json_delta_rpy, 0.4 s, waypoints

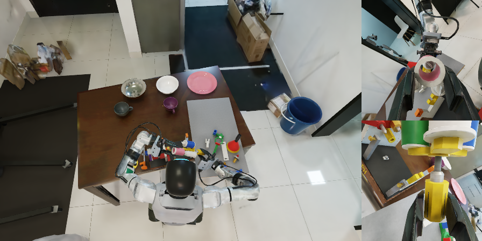R 275 -100 139, 69 70 -17, 58 -40 71, 27. L 224 32 259, -27 -94 -23, -65 35 -68, 35. Camera -181 -16 1235, 51 3 -86, 7 -100 0

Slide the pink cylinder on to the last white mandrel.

{"right": {"position": {"x": 0.1, "y": -0.3, "z": 0.2}, "grip": 0.20}, "left": {"position": {"x": -0.1, "y": -19.2, "z": -14.2}, "rotation": {"roll": 1.5, "pitch": -0.5, "yaw": 0.9}, "grip": 0.30}}
